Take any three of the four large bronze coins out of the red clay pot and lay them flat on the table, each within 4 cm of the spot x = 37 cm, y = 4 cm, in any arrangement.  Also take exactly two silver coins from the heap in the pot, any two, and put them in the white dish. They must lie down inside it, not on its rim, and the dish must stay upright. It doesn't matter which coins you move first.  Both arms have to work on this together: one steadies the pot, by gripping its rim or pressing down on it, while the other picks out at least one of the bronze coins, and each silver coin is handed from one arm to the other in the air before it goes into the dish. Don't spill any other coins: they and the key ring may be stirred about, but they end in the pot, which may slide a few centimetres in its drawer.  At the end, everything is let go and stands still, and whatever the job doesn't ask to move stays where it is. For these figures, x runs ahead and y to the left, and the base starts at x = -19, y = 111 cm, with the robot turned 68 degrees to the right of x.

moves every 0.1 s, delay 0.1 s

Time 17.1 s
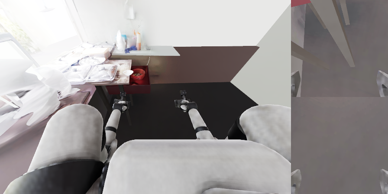C546 R582652387514565575598480499089e570602269 L443655387488566574598521497089e451602270

R500487500e500486500 L501487500e500486500
R500493500e500493500 L500494500e500493500
R501497500e500498500 L499498500e500498500
Re500499500 Le500499500
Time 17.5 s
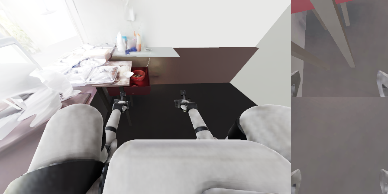C545 R584652387513565575598480500089e573602268 L445655385488566574598521497089e452601268

Re500499500 Le500499500
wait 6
R490494493501494502500 L503485494497506502500
R480488487501488503500 L506472488494512504500
R483490486500490502500 L504471489495511504500
R481495484499489503500 L506474488494511503500
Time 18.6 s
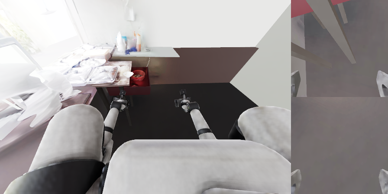C545 R578647384502563578598482512089e577602263 L445646382493570571596525484089e445598266

R477491483500487504500 L507473484491513504500
R481492485501489504500 L506473487494511503500
R481493485500489504500 L504470489495511504500
R477491483500487504500 L507470485492513504500
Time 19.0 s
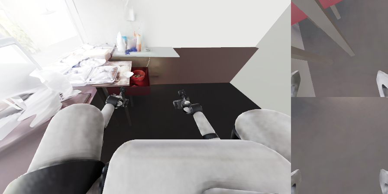C545 R572645379489563577596486525089e581602258 L447638378500576565591527469089e436593265

R480490486501489503500 L506475488493511504500
R478490485501488503500 L505470491494512504500
R474489482501486504500 L509470486492514504500
R479490486500489504500 L507476488494511503500
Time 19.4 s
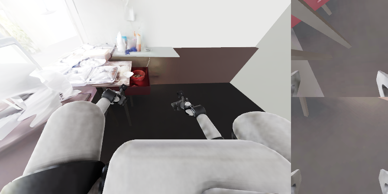C545 R562639373471560575590489543089e587600252 L451626373508582556582527449089e425582268

R479490485500489504500 L505473492494511504500
R474487482501485505500 L509473486491514505500
R469483479502482505460 L511464487491517506500
R471485478501483505460 L509460492492517507500
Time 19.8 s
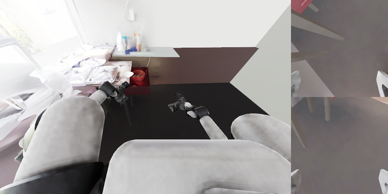C545 R553635367455558568581493558076e591598249 L454617369512588546570525433089e419569271

R471484479501483505460 L510465491491517506460
R471484479501483505465 L509465493491517506460
R483490487501490503481 L503475499497510505460
R482490486501490503494 L503477500496510504479
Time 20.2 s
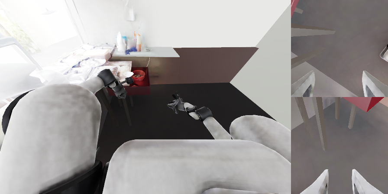C545 R543629360439554559568496574019e596595247 L459606365515594532552520417039e415550277

R475487482501486504500 L509478495493514505495
R469482478501482506500e515487503 L512468497492517506500
R470482479501482506500e514486505 L510463502494516506500
R483489487500489503500 L506478501496510503500
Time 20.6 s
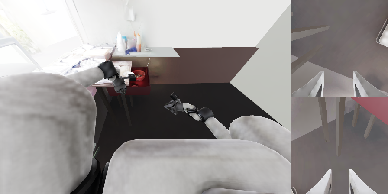C545 R533625352425549545551499586019e599592247 L462597363513598517532512406034e416539280

R484488490501491502500 L509482500497509503500
R481488487501490503500 L509485497495510503500
R479487486501489504500 L510482498495511503500
R489491493501494502500 L506486501498506502500
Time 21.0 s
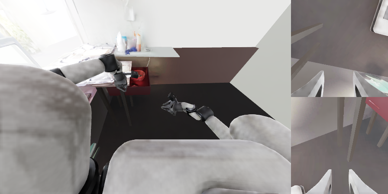C545 R527621348419546535539499592019e602589248 L465591362511599510519508402034e418533282

R491493494500495502500e507491506 L504492499497505502500
R490492493500494502500e508490507 L505494497496506502500
R491492494501494502500 L505492498497506502500
R492494495501495502500 L505491500499505501500
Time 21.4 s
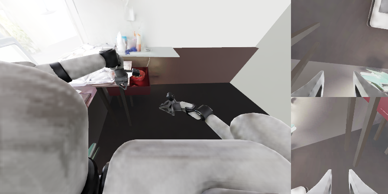C545 R523618345415544529532499595019e603587250 L467587362509599505511504401034e419529283

R492496494500496502500 L504494499498504501500e505487502
R494496496500497501500 L503496498498503501500e505486502
R494495496500496501500e506491506 L505493499498503501500
R493495495500496502500e507490507 L505492501499504501500
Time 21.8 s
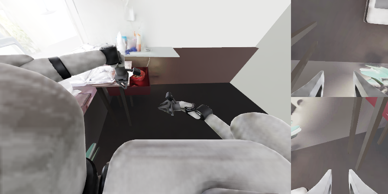C545 R521617343413543525527499596019e604587251 L467585361507600502508502400034e420526284

R497496498 L504497499499503500500
L502500499
Le502494500
Le502494500
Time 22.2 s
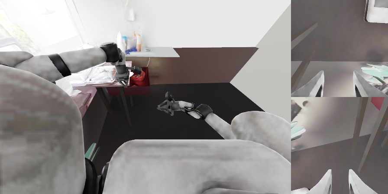C545 R520617342412542523525499597019e605585252 L468585361507600501505500400034e421525284

hold
L501498501
hold
hold
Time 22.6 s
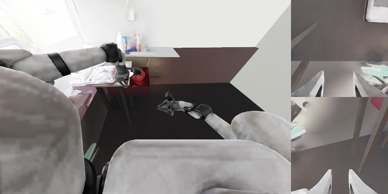C545 R520617342412542523525499597019e605585252 L468585361507600501505500400034e421524284

B505499500
B510498500
B515498500
B518498500
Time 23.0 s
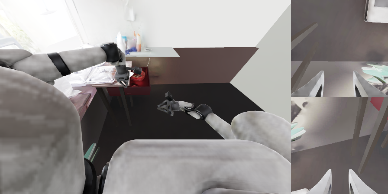C545 R520617344412542523525500597019e605585254 L468585363507600501505501400034e421524286

B519498500
B520499500
B519499500
B519499500
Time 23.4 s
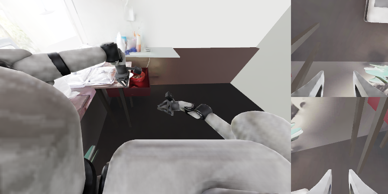C546 R522619343412542524526500597019e606588252 L470587362507600501504501400034e423526285

B519499500
B519498500
B519498500
B519498500
